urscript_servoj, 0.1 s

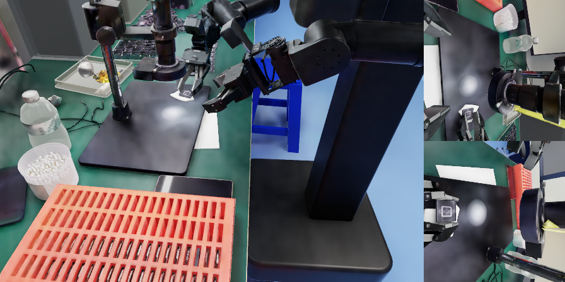R joints 2 -21 39 -99 2 17 35, 329 56 40, 24 84 -49, 96 -27 0, 38. L joints 57 12 2 -144 7 30 -1, 259 219 114, 81 -14 -57, -17 -99 0, 107. Camera 206 875 545, 5 -75 -66, -100 -5 -1
servoj([0.0266, -0.3702, 0.6839, -1.7361, 0.0403, 0.3031, 0.6185]) # right
rq_move(164) # right
servoj([0.9934, 0.2066, 0.0373, -2.5125, 0.1295, 0.5278, -0.0259]) # left
rq_move(0) # left

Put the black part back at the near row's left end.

rq_move(190) # right
